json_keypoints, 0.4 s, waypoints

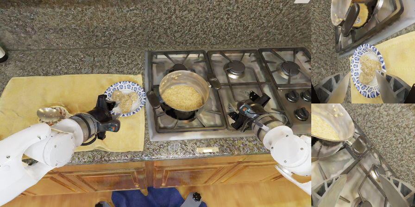R 547 -354 170, 89 6 -45, 38 -64 67, 51. L 560 75 146, 64 -46 -62, -63 15 -77, 41. Camera 171 -8 770, 54 -7 -84, -10 -99 2
{"right": {"points": [440.5, -361.3, 224.9, 533.6, -331.7, 146.6, 560.8, -377.1, 194.1]}, "left": {"points": [482.7, 130.5, 219.6, 540.4, 80.0, 122.4, 578.7, 70.8, 169.2]}}

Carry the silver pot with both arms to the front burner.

{"right": {"points": [451.9, -364.4, 180.9, 555.8, -333.8, 118.0, 576.9, -357.8, 181.8]}, "left": {"points": [441.2, 72.4, 166.7, 531.4, 13.9, 103.8, 548.3, 8.8, 168.0]}}
